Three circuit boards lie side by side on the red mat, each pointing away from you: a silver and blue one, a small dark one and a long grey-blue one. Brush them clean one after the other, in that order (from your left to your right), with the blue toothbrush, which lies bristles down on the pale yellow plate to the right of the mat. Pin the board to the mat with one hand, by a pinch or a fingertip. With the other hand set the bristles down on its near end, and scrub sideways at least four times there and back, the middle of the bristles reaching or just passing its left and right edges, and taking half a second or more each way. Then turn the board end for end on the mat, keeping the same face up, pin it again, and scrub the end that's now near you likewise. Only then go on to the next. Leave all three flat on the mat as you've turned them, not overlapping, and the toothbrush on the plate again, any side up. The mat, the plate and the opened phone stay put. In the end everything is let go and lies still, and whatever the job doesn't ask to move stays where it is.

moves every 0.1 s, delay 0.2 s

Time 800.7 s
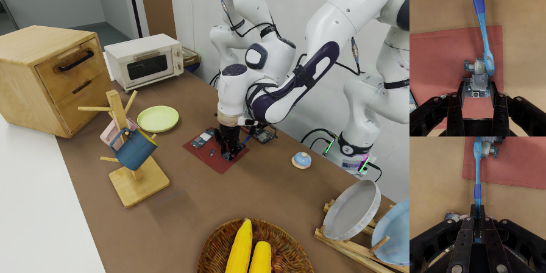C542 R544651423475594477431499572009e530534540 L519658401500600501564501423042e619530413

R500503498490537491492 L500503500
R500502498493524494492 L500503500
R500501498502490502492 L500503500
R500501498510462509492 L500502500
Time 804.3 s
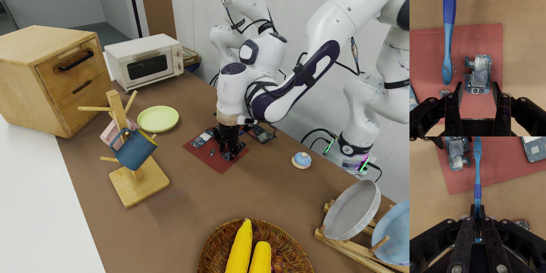C542 R535648425477594475445508583009e531532545 L517656400500600501568501427050e619531413

R477500508503485502492 L463492501500484499500
R479500507503486502492 L466501501500485499500
R480501506503487502492 L471505501500486498500
R483500505502489502492 L476504500500488498500
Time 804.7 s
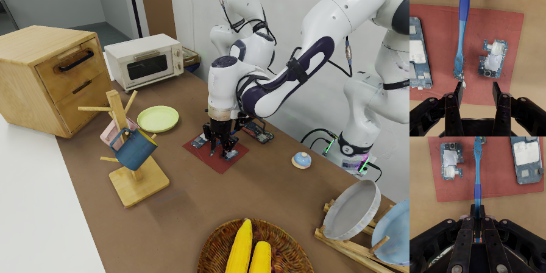C542 R528648426479594475434506575009e529531547 L509653399499600501579501438050e615533411

R485501504502489502492 L482501499499491498500
R488501503502489502492 L487498499499494499500
R489502503502489501492 L491496500498495499500
R489502502502490501492 L493495500498496499500
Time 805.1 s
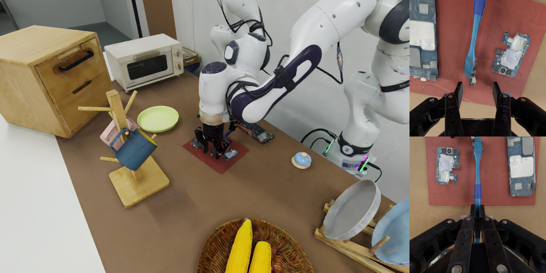C542 R524648426480595474428504569009e528531547 L504656399499600501584501445050e610536409

R490503502502491501492 L494495500498497499500
R491503501502490501492 L495495500499498500490
R493505500502489501492 L495495500499498500490
R495505499502491501492 L495494500499498500491
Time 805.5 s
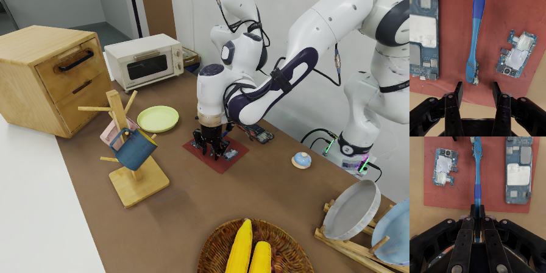C542 R521649426481595474423502564009e528531547 L503658399500600501585500447050e608537408

R497504500502493500492 L495493500
R499504500501495500492 L495493500
R499503500501496500492 L495493500
R499502500501497500492 L495493500
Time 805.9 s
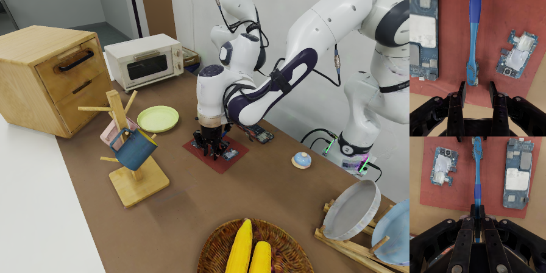C542 R519649426481595474419500559009e527531547 L503658399500600501585500447040e608537408

R499502500501497500492 L496493500
R500502500 L497495501
L499496500
R502501499 L501498500
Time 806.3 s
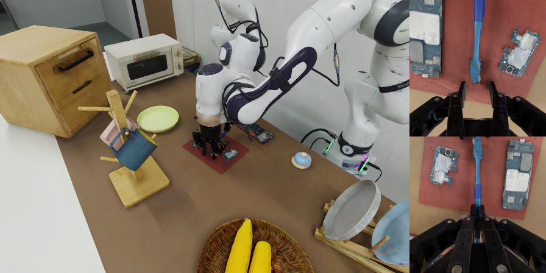C542 R519649426481595474418499557009e527531547 L502657399500600500586500449040e608537409

hold
hold
hold
hold
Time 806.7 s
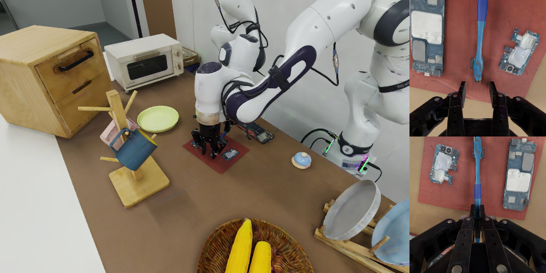C542 R519650426482595474417500556009e527531547 L502657399500600500586500449040e608537409

hold
L501502500500500500490
L501507500500500500490
L501510500500500500491
L500512500
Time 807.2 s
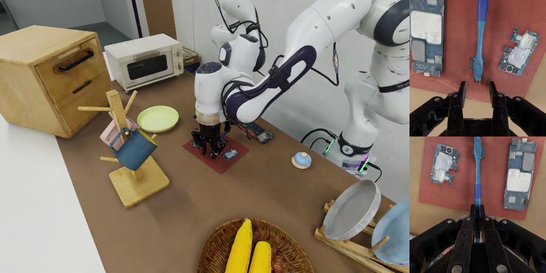C542 R519650426482595474417500556009e527531547 L502657399500600500586500449035e608537409

L500510500
L499508500
L499509500499500501492
L499510500499500501492
